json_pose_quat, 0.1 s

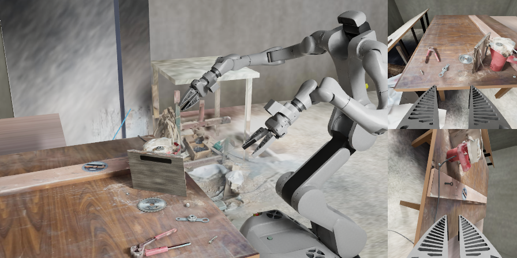R 540 -384 231, 80 21 -57, 55 14 82, 24. L 480 263 231, 77 -2 -64, -2 -100 0, 75. Base. Camera 1246 1684 903, -33 -88 -34, -94 35 0
{"right": {"position": [0.540, -0.384, 0.231], "rotation": [0.283, 0.541, 0.700, 0.369], "gripper": 0.024}, "left": {"position": [0.480, 0.263, 0.231], "rotation": [0.006, 0.906, -0.007, 0.423], "gripper": 0.075}, "base": [0.000, 0.000, 0.000]}

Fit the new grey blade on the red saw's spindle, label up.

{"right": {"gripper": 0.023}, "left": {"gripper": 0.074}, "base": [0.008, -0.005, 0.009]}
